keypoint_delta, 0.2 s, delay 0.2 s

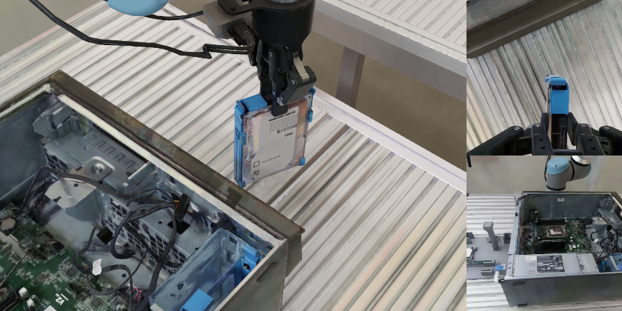R 53 547 595, -1 100 0, -45 0 90, 24. Camera 729, 0 74 67, 100 0 0

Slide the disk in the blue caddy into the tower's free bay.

R541429465490499521511500479
